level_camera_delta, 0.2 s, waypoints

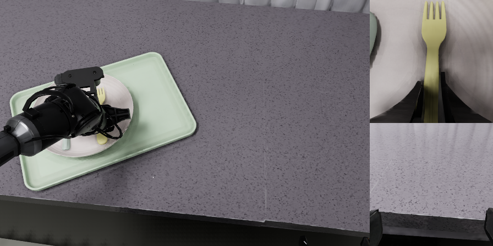R 256 600 129, 2 31 95, 100 2 -3, 100. L -183 622 393, -8 88 47, 98 -1 18, 17. Camera 645, 0 85 53, 100 0 0

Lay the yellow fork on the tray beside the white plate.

R500500500 L500490499500500500496
